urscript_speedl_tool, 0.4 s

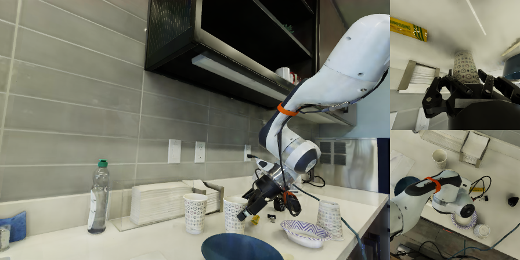R 161 228 677, -71 71 6, -9 -1 -100, 77. Camera 295, 0 -8 100, 100 -6 0

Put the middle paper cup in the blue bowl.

speedl(in_tool([-0.044, 0.003, -0.044, 0.00, 0.00, 0.00]), a=5)
rq_move(18)
